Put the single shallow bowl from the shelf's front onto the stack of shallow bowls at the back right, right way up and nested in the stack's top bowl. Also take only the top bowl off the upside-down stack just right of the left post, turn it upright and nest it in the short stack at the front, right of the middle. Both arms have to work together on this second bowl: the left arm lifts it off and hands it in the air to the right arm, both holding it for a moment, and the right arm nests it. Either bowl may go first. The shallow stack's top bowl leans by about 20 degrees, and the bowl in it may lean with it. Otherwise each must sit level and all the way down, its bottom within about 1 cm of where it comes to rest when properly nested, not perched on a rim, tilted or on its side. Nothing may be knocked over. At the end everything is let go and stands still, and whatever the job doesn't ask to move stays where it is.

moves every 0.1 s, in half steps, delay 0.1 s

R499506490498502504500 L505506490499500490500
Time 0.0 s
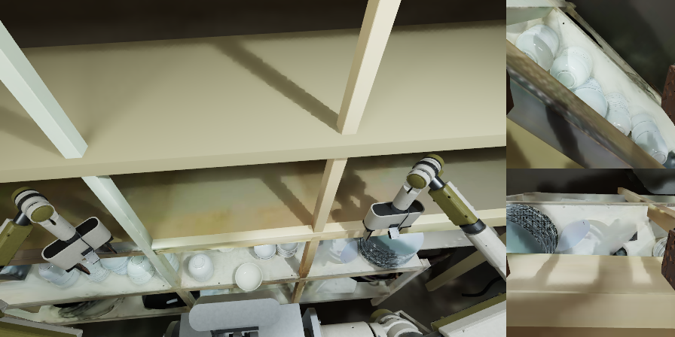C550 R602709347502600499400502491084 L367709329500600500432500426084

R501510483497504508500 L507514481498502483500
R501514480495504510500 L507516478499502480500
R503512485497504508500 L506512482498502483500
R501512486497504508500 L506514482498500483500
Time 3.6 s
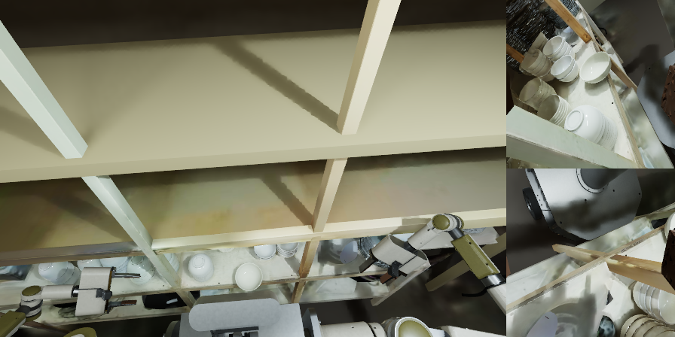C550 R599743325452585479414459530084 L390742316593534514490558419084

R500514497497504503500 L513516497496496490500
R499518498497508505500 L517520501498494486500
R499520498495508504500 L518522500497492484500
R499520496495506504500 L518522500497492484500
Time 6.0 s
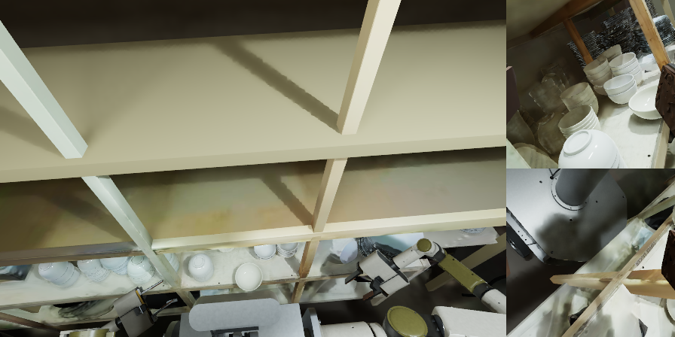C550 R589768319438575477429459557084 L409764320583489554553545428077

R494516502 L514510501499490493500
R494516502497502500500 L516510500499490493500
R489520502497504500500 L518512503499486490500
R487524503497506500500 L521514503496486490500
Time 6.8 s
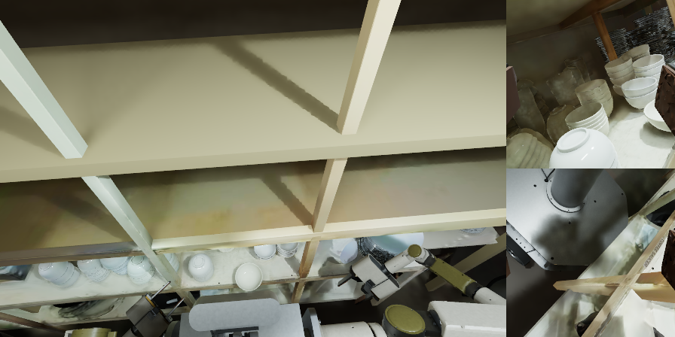C550 R584776319437574477433462564084 L416769323570482569570536439076

R487522503497504500500 L518512506496484490500
R486522502496504498500 L521512506496484490500
R491516502 L515506503498490494500
R493514504500502500500 L512506505499490496500
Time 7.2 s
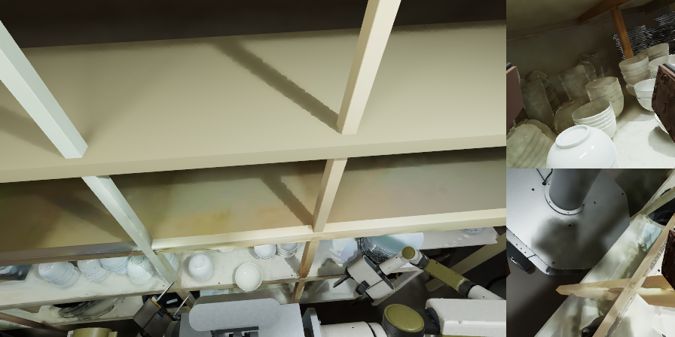C550 R581780319436573476435465567084 L419771324561479577578531446073

R488520505499504498500 L514508509498484494500
R484522503499506498500 L518510508496484493500
R484522503499504498500 L518510508496484493500
R491514502 L512506505498490494500
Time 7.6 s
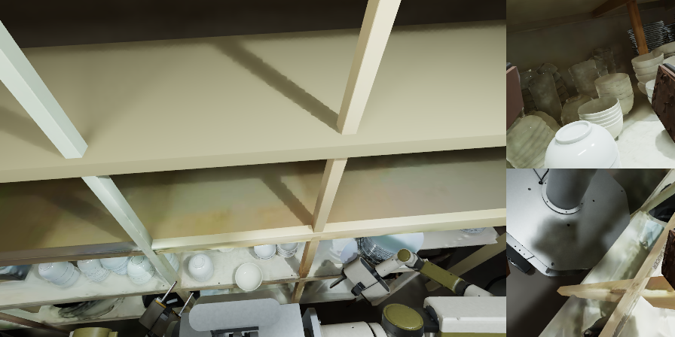C550 R578784319436574477436466569084 L422774326551479583585527454073

R491514505500504500500 L511504506498490494495
R487520506499506498500 L512508511495484494495
R484522503 L515508511495484494500
R484522503499504498500 L513508512496484493500
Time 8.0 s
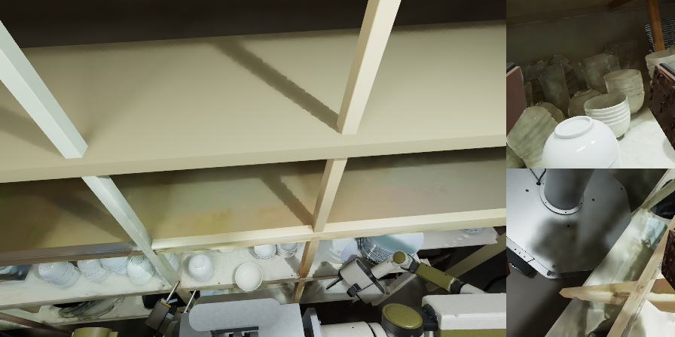C550 R575788319436574478438468572084 L424775329542480588590522462069

R490514504 L509506508498488494500
R490514504500502500500 L511504509496490495500
R485520505500504500500 L510506515493486495500
R484522503499504498500 L510506515495484494500
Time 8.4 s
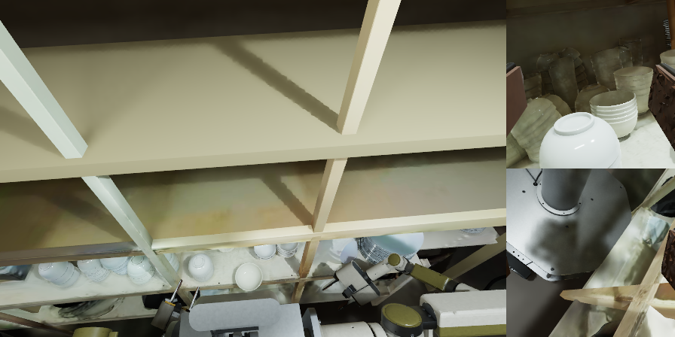C550 R571791318436574479440469573084 L426777331533481593594517470069

R484522503499504498500 L512506514495484494500
R490514504 L509504508496488495500
R491514502499504498500 L506502510496488495500
R487520503499506498500 L506506516495486497500
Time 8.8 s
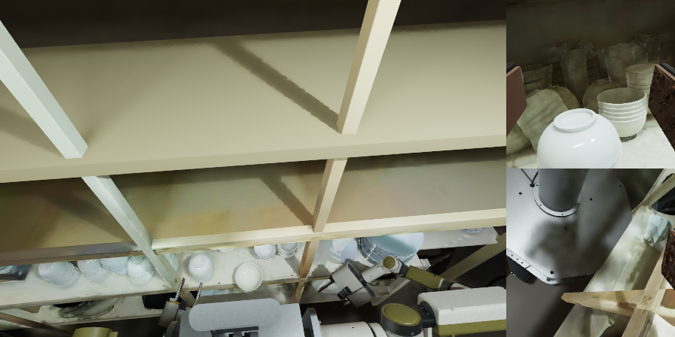C550 R568795318436574479442470576084 L428778334522484596597512480069

R483522504500504500500 L509506519493484495500
R484522503500504500500 L509504519493484492500
R490514504 L506502510496490495500
R489514502500504497500 L505504512496490498500
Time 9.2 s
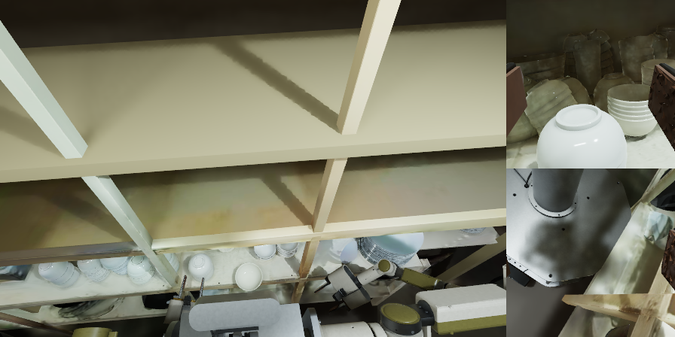C550 R564799318435574480444471578084 L429779338511488599599508490069

R484518503500506497500 L504504517493486495500
R483520502500504500500 L506504519492484494500
R484520503500504500500 L506504519493484495500
R490514504 L505502512495490497500
